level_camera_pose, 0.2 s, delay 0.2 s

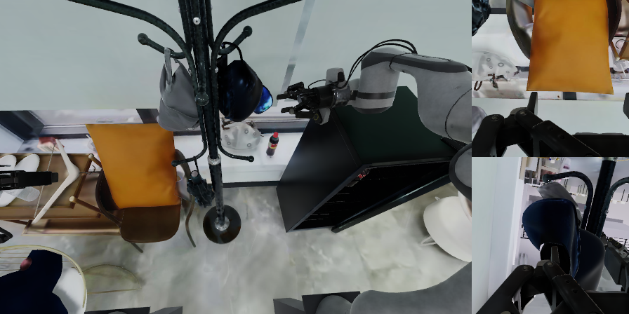R 169 465 511, -98 6 -18, 19 16 -97, 52. L -427 405 192, -2 87 49, -100 1 -6, 88. Camera 1617, 2 84 53, 100 -3 0
R542616378402506482519516403052 L393601298498587549400501494088

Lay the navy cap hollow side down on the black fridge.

R531616375402507482519516403052
